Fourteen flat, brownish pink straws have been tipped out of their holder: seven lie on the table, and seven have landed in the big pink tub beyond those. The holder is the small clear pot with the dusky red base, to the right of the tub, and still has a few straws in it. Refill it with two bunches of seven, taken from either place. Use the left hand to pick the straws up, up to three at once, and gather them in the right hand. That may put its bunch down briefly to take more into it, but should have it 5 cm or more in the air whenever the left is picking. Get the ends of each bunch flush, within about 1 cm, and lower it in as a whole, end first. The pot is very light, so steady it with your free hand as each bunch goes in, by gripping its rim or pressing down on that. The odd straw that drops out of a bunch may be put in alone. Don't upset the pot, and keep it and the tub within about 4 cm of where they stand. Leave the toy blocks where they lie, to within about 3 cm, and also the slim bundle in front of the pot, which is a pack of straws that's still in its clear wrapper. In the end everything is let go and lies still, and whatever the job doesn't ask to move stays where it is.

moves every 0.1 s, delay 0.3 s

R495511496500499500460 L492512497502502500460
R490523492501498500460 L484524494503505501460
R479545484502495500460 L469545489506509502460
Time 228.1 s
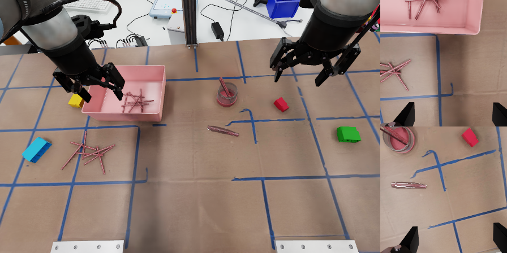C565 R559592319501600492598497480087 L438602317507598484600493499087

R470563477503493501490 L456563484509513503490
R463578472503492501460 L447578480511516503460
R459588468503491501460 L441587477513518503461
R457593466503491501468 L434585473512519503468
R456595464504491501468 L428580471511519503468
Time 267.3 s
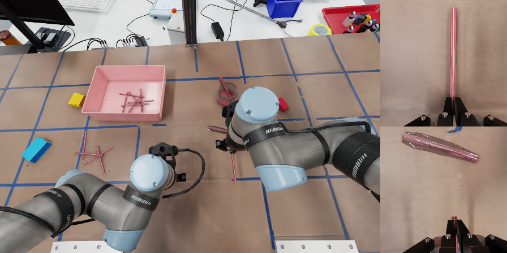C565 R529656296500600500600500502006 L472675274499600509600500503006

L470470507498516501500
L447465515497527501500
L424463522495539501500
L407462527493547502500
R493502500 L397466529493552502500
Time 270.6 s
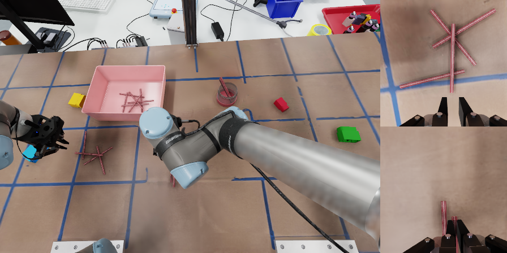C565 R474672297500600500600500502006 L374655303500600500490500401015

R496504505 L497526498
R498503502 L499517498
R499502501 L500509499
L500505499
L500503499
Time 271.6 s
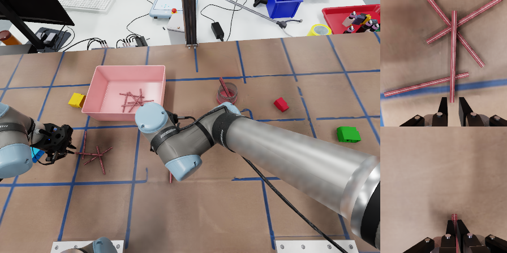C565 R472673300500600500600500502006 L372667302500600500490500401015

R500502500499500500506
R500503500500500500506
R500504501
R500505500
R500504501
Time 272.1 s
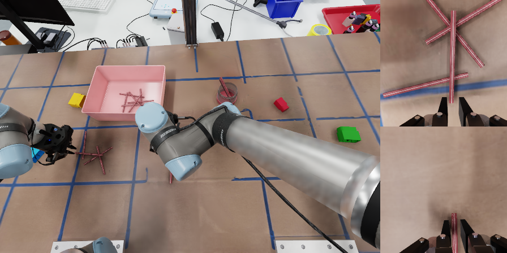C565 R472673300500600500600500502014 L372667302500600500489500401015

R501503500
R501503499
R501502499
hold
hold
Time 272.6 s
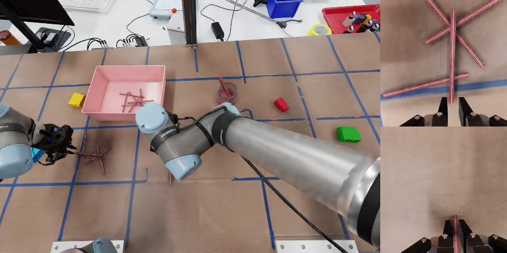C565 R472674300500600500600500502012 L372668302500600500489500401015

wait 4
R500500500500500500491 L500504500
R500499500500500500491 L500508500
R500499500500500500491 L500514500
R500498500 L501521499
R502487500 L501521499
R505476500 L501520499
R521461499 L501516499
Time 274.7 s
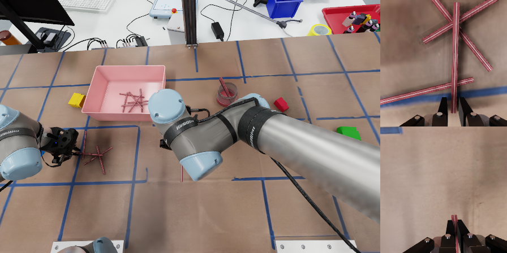C565 R484659299500600500600500502006 L372675302500600500490500401015

hold
hold
hold
R512500500 L500499500500501500488
R524500499 L500499500500501500488
R550498497 L500499500500501500488
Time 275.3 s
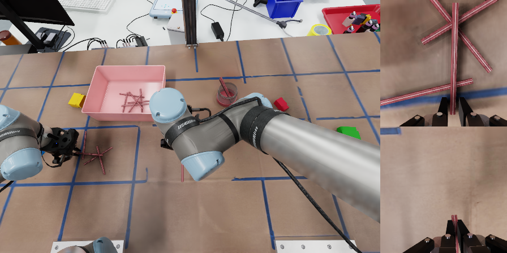C565 R484658299500600500600500502006 L372675302500600500490500401015

R572497496
R588496495 L500495501
R599496494 L500491501
R597496494 L500478501
R592496494 L499466501
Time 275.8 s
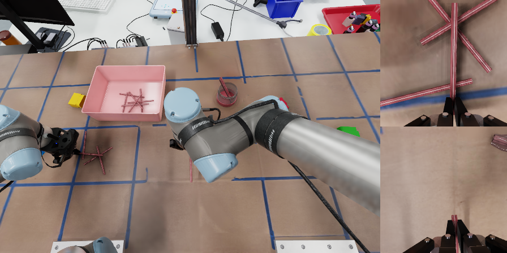C565 R495658298500600500600500502006 L372675302500600500489500401005

R574497495 L499462501
R557498496 L499463500
R537499497 L500472500
R522499498 L500482500
R512499499 L500490500
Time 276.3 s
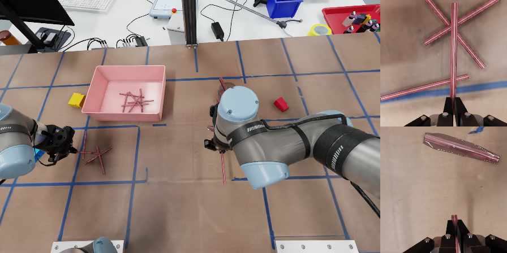C565 R524657297500600500600500502006 L372667302500600500489500401005

R506500499 L499495501
R503500500 L499497501
hold
hold
hold
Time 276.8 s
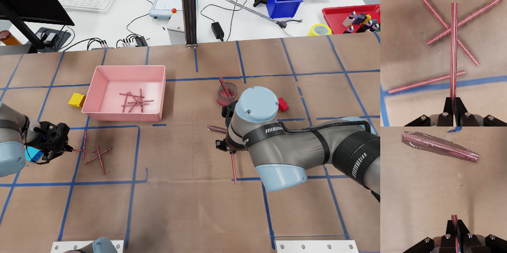C565 R529656296500600500600500502006 L373663302500600500488500401005

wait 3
L516501495500492500495
L531501491500485501495
L559501483500471501495
L582501477499461501495
L599501471499452501495
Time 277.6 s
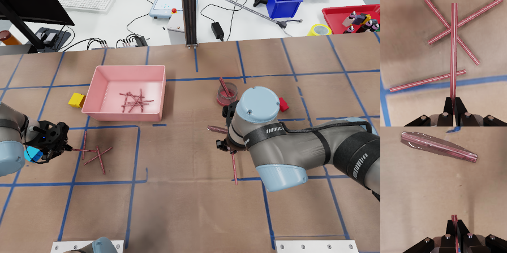C565 R530656296500600500600500502006 L374662302500600500492500400005

L610501468499447502495
L615501466499445502495
L618501464499444502494
L619501464499443502495
L621501463499442502495
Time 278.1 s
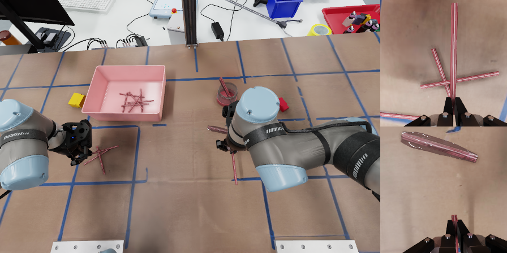C565 R530656296500600500600500502006 L397662296499600499531500405005

L622505462499441501495
L625510461498439501495
L626516461498439501495
L627521462498438501495
L615524465498444501495
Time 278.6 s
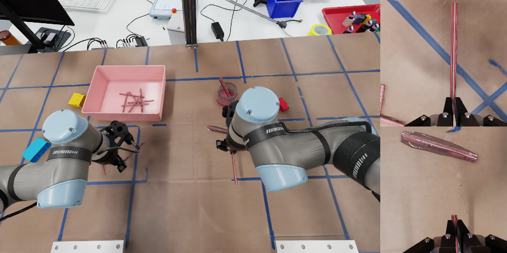C565 R530656296500600500600500502006 L434662286498600497580500440005

L602526469498450501495
L577528476499462501495
L551529483499475500495
L529524489500486500495
L514519494500493500495
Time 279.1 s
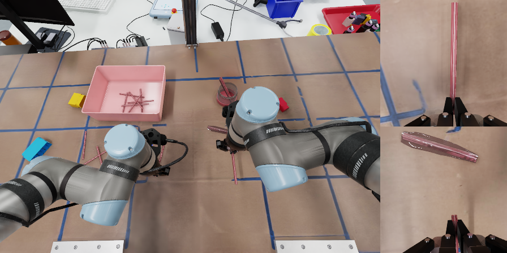C565 R530656296500600500600500502006 L465668277499600495600500490005

L507513496
L503509497
L501505498
L500503498
L500502498
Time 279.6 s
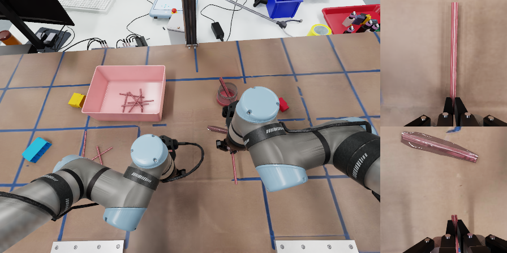C565 R530656296500600500600500502006 L472674275500600495600500502005

L500502498
L500502498
hold
hold
hold
hold
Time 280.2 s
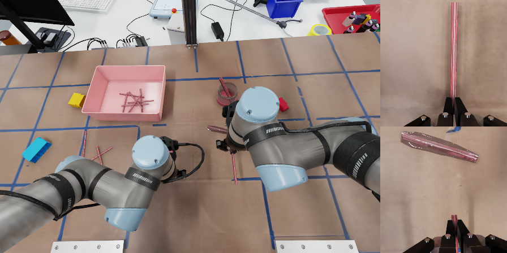C565 R530656296500600500600500502006 L472675274500600495600500503005

hold
L500498501500500500514
L500497501500500500510
L496487502500500500510
L493476503500499500510
R495501500 L469465508502495500500
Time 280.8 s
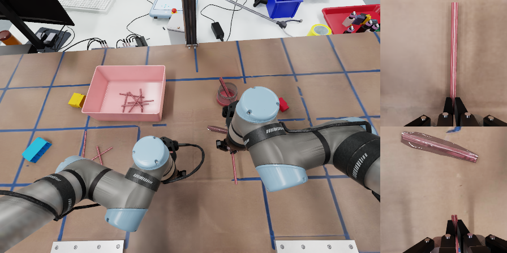C565 R530656296500600500600500502006 L472675274500600495600500502005

R491502499 L446458511503491500500
R464508498 L423455515504487500500
R439513498 L406455515505484501500
R415518497 L395463516504482501500
R398522496 L388470517503481501500
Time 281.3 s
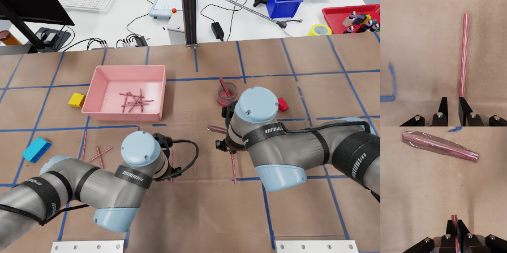C565 R528657296500600500600500502006 L464666276500600496600500507015

R391524495 L383477517502481500500
R388525495 L381482517501481500500
R400527495 L385485516500482500500
R412528496 L391487515500483500500
R432526497 L411490512500486500500
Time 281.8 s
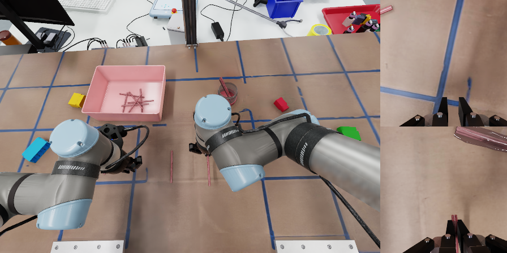C565 R504662295500600500600500502006 L435657281500600499597500524015

R448523497 L429491510500489500500
R466517498 L453494506501493500500
R480511499 L472496504501495500500
R489506500 L485497502
R495503500 L492498502
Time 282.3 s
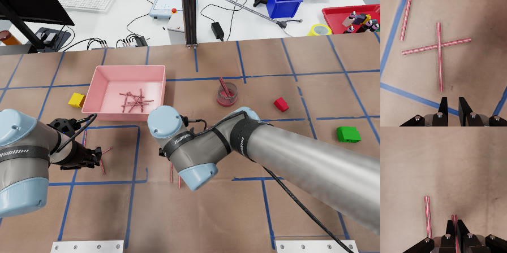C565 R479670294500600500600500502006 L404654285500600499592500540015

R497501500 L496498502
L497498502
L498498501
hold
hold
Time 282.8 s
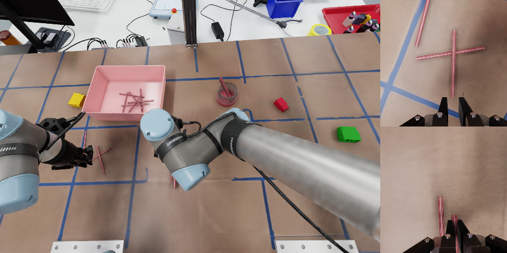C565 R476672294500600500600500502006 L401653286500600500591500542015

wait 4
R496501506 L502510500
R492502511 L504518500
R488503516 L506533499
R486505518 L508545498
R489506514 L507544498
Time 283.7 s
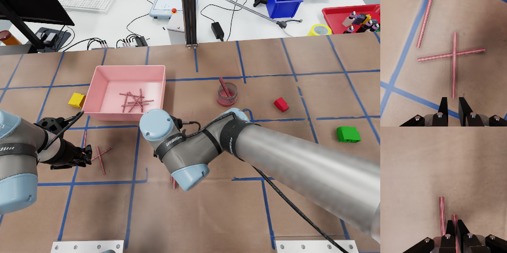C565 R476672294500600500600500502006 L400653286500600500591500542015

R492507510 L506539498
R496505505 L505527498
R498504502 L503517499
R499502501 L502509499
L501505499
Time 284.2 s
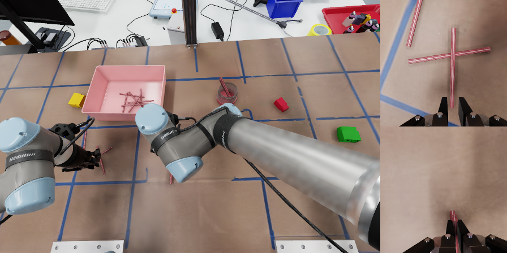C565 R472673299500600500600500502006 L402664286500600500591500542015

L501503499
L501502499
hold
hold
hold
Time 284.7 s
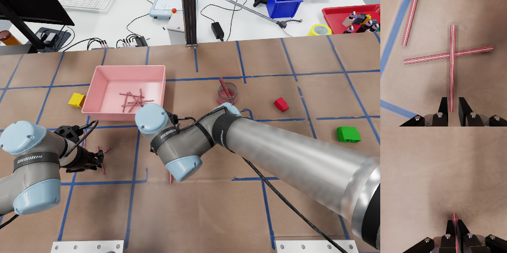C565 R472674299500600500600500502006 L402667286500600500591500542015

R500500500500499500514
R500500500500500500505
R500501500500500500505
R500503500500500500505
R500504500
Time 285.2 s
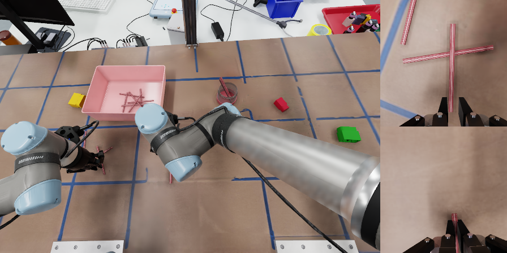C565 R472674299500600500600500502006 L403667286500600500591500542015

R500505500
R501504499
R501503499
R501502499
R501502499
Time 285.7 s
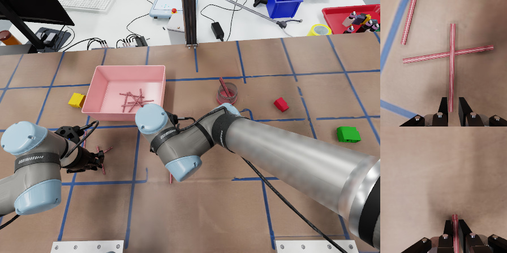C565 R472674299500600500600500502011 L403667286500600500591500542015

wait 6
R500500500500500500492 L500504500
R500500500500500500492 L500509500
R500499500500500500492 L500515501
R500498500 L500521500
R504484499 L500521499
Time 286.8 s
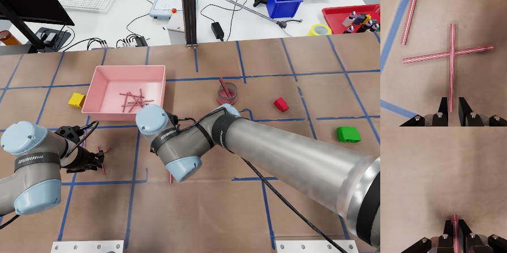C565 R472675299500600500600500502011 L402667286500600500591500542015

R507473499 L500519499
R522458498 L500515499
R537449497 L500512499
R540452497 L500508499
R539458497 L500506498
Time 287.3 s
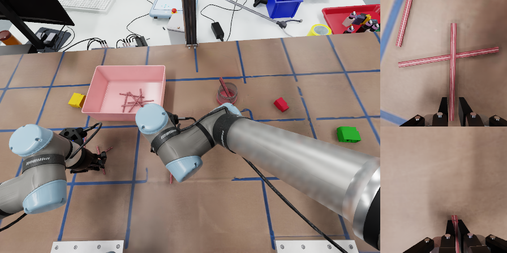C565 R473671299500600500600500502006 L402673286500600500591500542015

R528470498 L501504498
R517481498 L501502498
R509489499 L501502499
R504494500
R502496500
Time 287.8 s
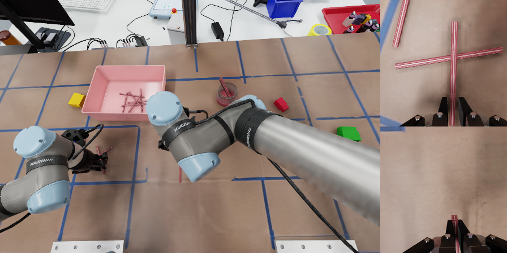C565 R483659298500600500600500502006 L402674286500600500591500542015

R501497500
R501498500
hold
hold
hold
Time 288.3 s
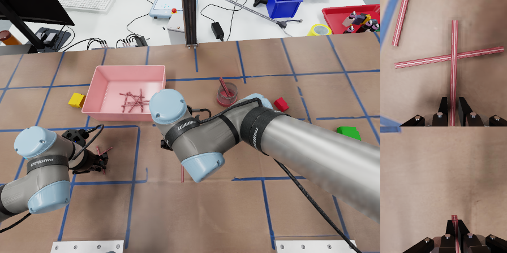C565 R485658298500600500600500502006 L402675286500600500591500542015

hold
R512500500 L499499500500501500488
R524499499 L499499500500501500488
R549498498 L499499500500501500488
R571497497
R587497496 L499495500
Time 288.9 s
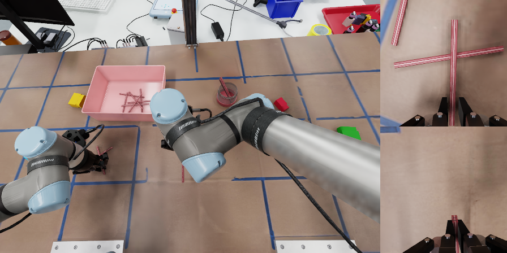C565 R486658298500600500600500502006 L403675286500600500591500542015

R598497496 L499491500
R596497495 L500478500
R591497495 L500466501
R573498496 L500463501
R557498497 L500463501
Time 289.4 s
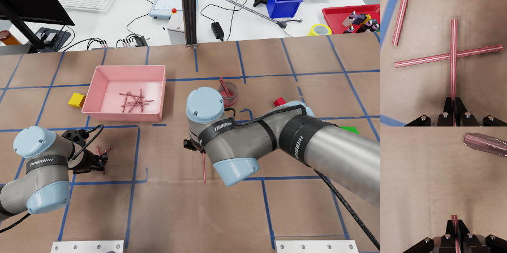C565 R507657297500600500600500502006 L402674286500600500591500541005

R537499498 L500472500
R522499499 L500482500
R511500499 L500490500
R505500500 L500495500
R502500500 L500497501
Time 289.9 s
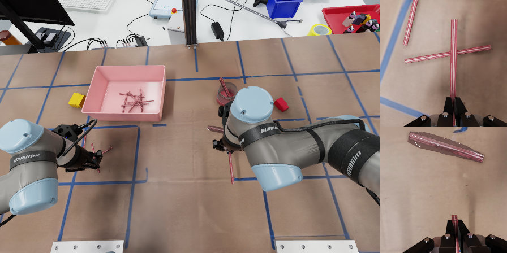C565 R528656296500600500600500502006 L402664286500600500591500541005

hold
hold
hold
hold
hold
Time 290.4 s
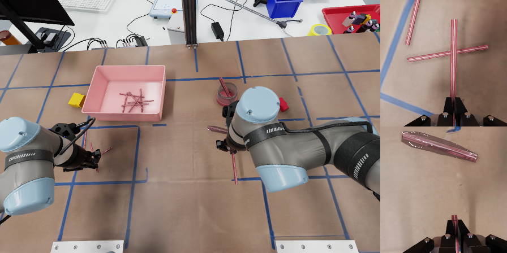C565 R530656296500600500600500502006 L402662286500600500591500541005

L516501498499502500495
L531501496499505500495
L559501493499510500495
L582501490498514500495
L600501488498517500495
L610501487498518499495
L616502486498519499495
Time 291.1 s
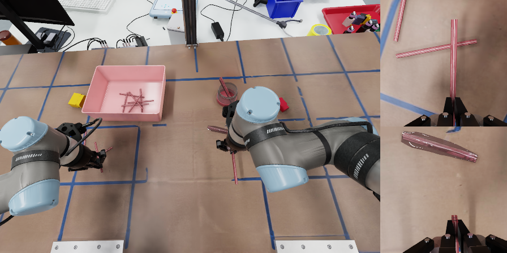C565 R530656296500600500600500502006 L412662285500600499593500537005

L618504485498520499495
L616512485498520500495
L613520484498519500495
L597525487498516500495
L582528488498514500495
